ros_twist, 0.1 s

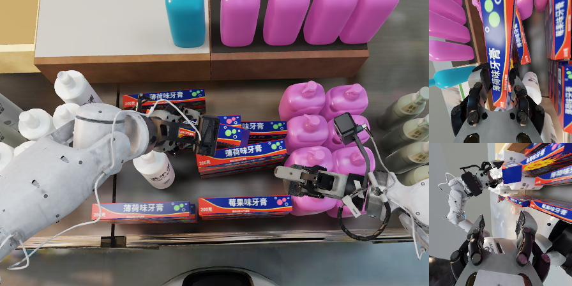R 375 -118 398, 31 89 -33, 2 -35 -94, 70. L 493 49 328, 30 -57 -77, -88 15 -45, 37. Camera 242 12 1127, 26 -1 -97, -3 -100 0

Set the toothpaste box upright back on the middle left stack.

right_twist: {linear: {x: -0.014, y: -0.058, z: 0.006}, angular: {x: 0.00, y: 0.00, z: 0.00}}
right_gripper: {position: 0.072}
left_twist: {linear: {x: 0.113, y: 0.059, z: -0.031}, angular: {x: 0.13, y: -0.30, z: 0.15}}
left_gripper: {position: 0.018}
